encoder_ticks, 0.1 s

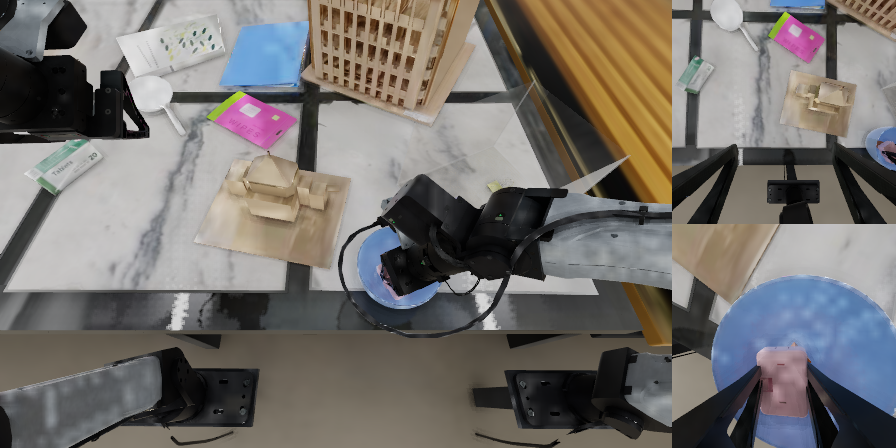R joints 56 91 56 -36 0 31, 188 -26 67, 18 27 -95, 44 -88 -17, 44. L joints 14 77 98 -85 6 10, 270 357 306, 45 -1 -89, 3 -100 2, 98. Camera 2 77 556, 50 0 -87, 0 -100 0
2690,3086,2688,1639,2050,2404,44,2206,2922,3158,1084,2121,2165,98

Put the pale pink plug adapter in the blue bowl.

2691,3077,2693,1633,2050,2405,58,2206,2922,3158,1084,2121,2165,98
